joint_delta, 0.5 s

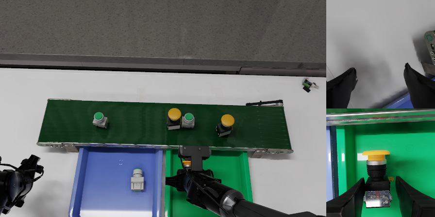R joints 48 94 -41 -30 30 75, 244 -99 47, 37 3 -93, -1 -100 -3, 42. L joints 11 70 -29 6 37 -61, 214 334 93, 29 13 -95, 89 -41 21, 67. Camera 17 -7 871, 48 -1 -88, 1 -100 2

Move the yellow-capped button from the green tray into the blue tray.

R530486472516528493458 L500500500500500500499
